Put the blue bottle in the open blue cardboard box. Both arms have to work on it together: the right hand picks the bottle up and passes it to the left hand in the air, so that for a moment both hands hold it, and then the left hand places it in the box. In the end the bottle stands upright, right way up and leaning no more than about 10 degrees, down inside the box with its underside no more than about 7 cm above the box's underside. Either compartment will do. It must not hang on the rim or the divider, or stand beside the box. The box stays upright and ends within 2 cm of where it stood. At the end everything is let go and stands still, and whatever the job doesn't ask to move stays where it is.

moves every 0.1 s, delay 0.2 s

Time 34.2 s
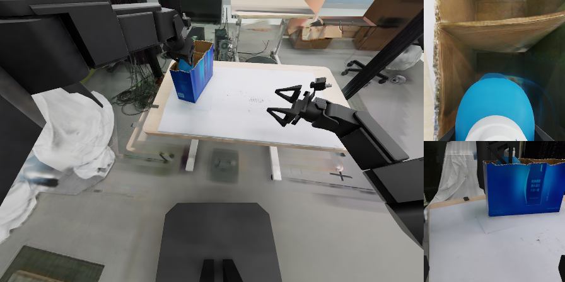C559 R552583343412505547547501588098e625576253 L472583398512592538594503465051e432516314

L503503497
L503503497
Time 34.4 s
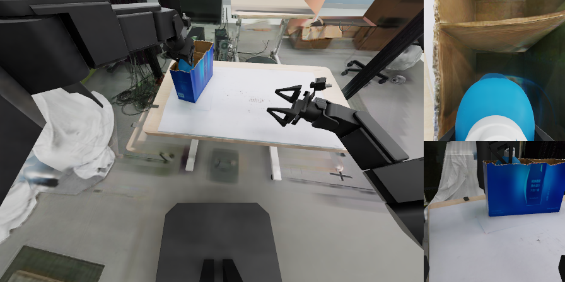C559 R552583343412505547547501588098e625576253 L472583398512592538593503464051e432516313

L502503498
L501503498
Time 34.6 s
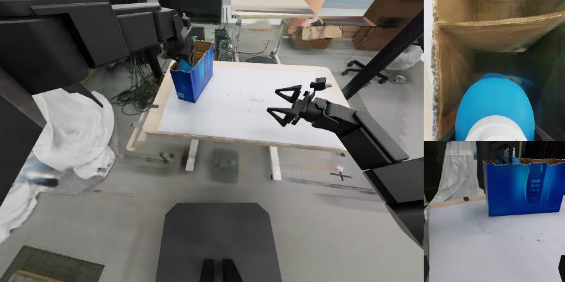C559 R552583343412505547547501588098e625576253 L473583398513592538593502465051e432516313

L501502498
L501502498
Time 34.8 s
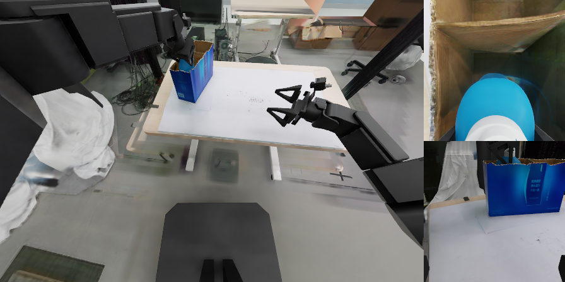C559 R552583343412505547547501588098e625576253 L473583398513592538594501465051e432516313

L501502498
L501502499
L500502499500500500514
L500502499500500500510
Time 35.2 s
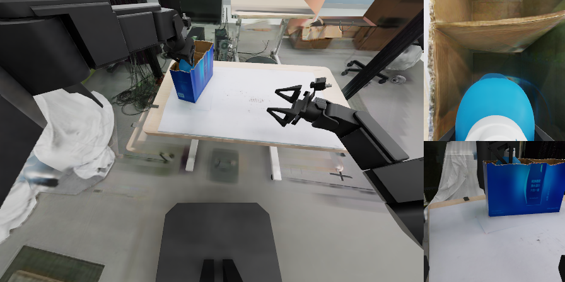C559 R552583343412505547547501588098e625576253 L473583398513592538594501465051e432517313

L500502499500500500509
hold
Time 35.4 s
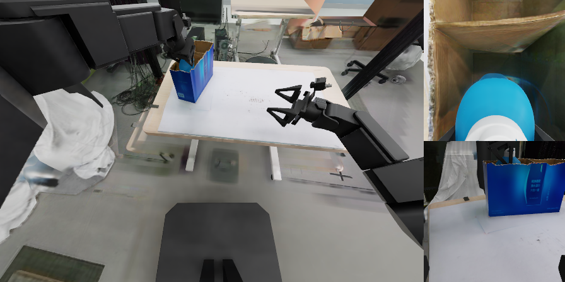C559 R552583343412505547547501588098e625576253 L473583398513592538594501465051e432517313

hold
hold
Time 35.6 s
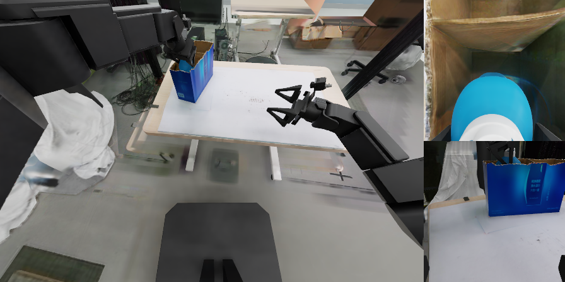C559 R552583343412505547547501588098e625576253 L473583398514592537594500465059e432517313

L501487500
L501475500
L502456500
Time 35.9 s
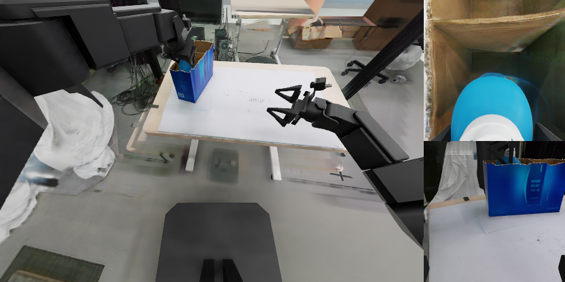C559 R552583343412505547547501588098e625576253 L473583398514592538594500465059e432517313

L500439502
L495430497503500499523
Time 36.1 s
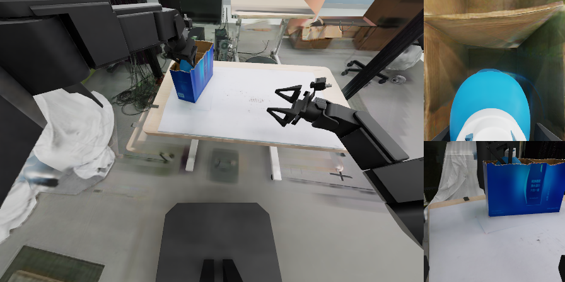C559 R552583343412505547547501588098e625576253 L475581396513593535593500464059e432515313

L492433489502500500523
L492443485502501500531e475478487
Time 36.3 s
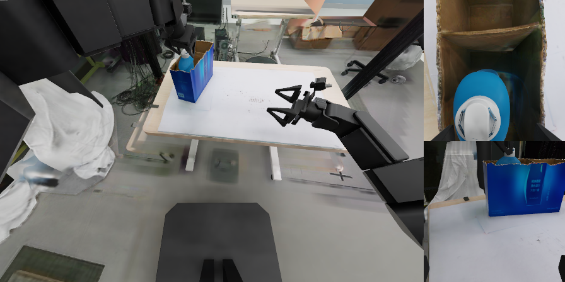C559 R552583343412505547547501588098e625576253 L475570396514592536593500464064e430509312

L495450485502501499520e478483488
L499470492502501499511
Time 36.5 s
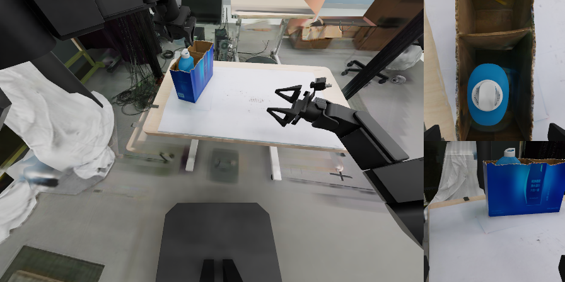C559 R552583343412505547547501588098e625576253 L473559394513593536594500465085e426504310

L500484497
L500492500
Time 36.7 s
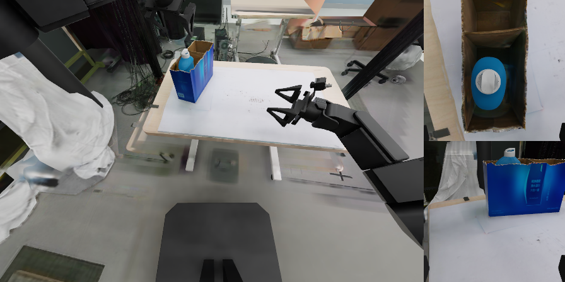C559 R552583343412505547547501588098e625576253 L472552391514592536593500465099e423502308

L499494500
L499494501
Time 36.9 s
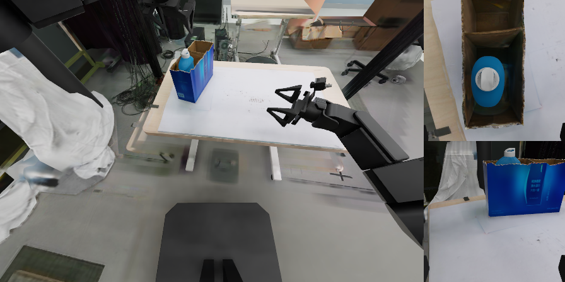C559 R552583343412505547547501588098e625576253 L472550391514592536593500464099e422501308

L498494501
L498494501
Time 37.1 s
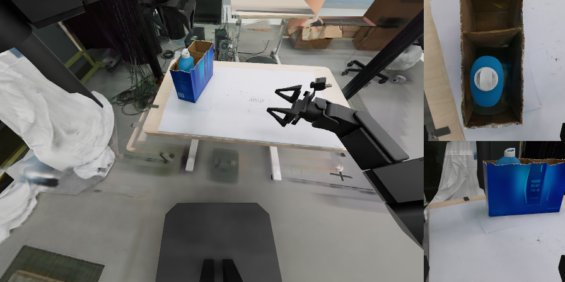C559 R552583343412505547547501588098e625576253 L472550391514592536593500464099e422501308

L498495501
L498498501
L499499500
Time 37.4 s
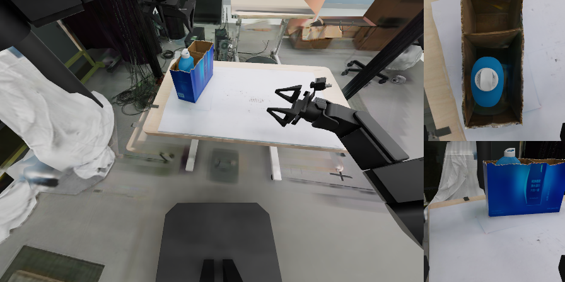C559 R552583343412505547547501588098e625576253 L472550391514592537593500464099e422501308

hold
hold
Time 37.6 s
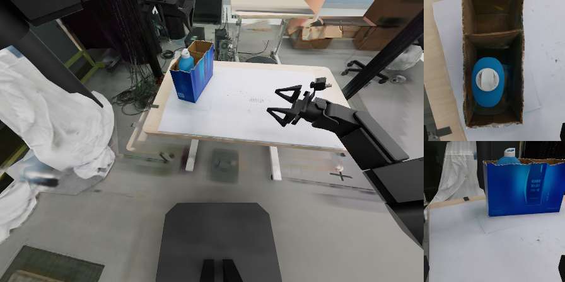C559 R552583343412505547547501588098e625576253 L472549391514592537593500464099e422500308

hold
hold
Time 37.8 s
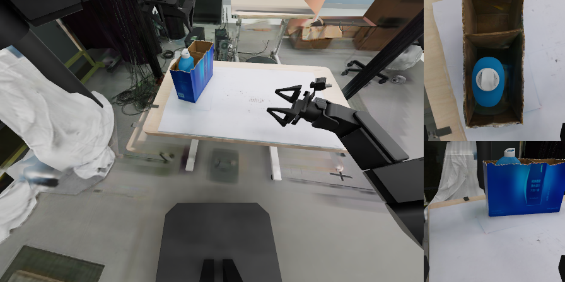C559 R552583343412505547547501588098e625576253 L472549391514592537593500464099e422500308

hold
hold
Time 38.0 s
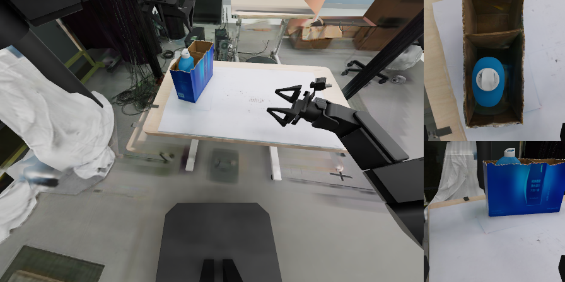C559 R552583343412505547547501588098e625576253 L472549391514592537593500464099e422500308

hold
hold
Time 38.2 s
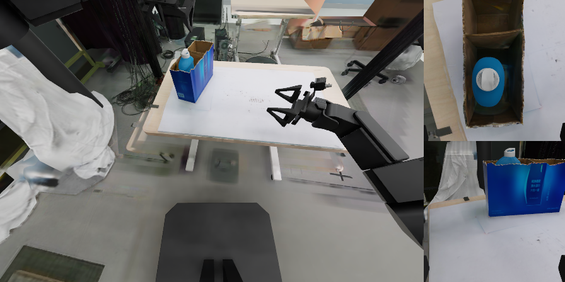C559 R552583343412505547547501588098e625576253 L472549391514592537593500464099e422500308

hold
hold
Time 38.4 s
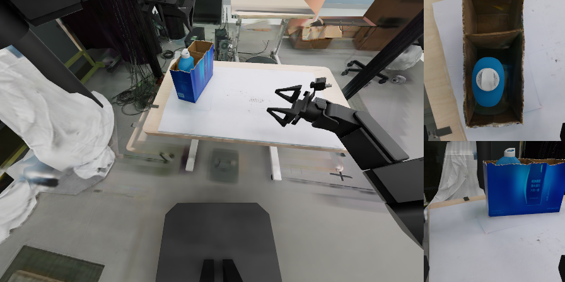C559 R552583343412505547547501588098e625576253 L472549391514592537593500464099e422500308

hold
hold
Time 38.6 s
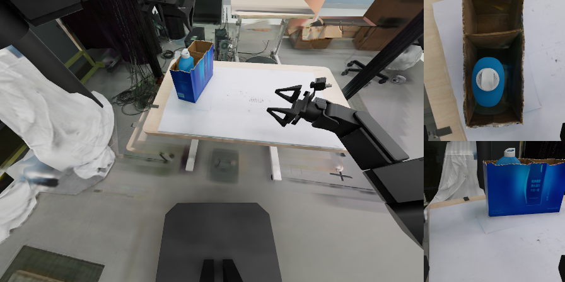C559 R552583343412505547547501588098e625576253 L472549391514592537593500464099e422500308

done
